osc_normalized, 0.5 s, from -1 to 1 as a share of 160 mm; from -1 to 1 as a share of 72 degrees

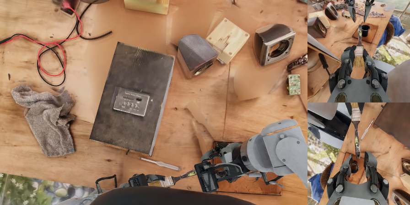R 225 -126 155, -24 47 -85, 89 45 0, 33. L 158 -13 134, 48 -81 -33, -86 -51 0, 18. Camera 207 21 1054, 17 3 -98, 16 -99 0

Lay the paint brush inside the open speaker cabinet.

[-0.001, 0.070, -0.048, 0.002, -0.001, -0.106, 0.44, -0.163, 0.273, -0.036, 0.006, 0.005, 0.070, 1.00]
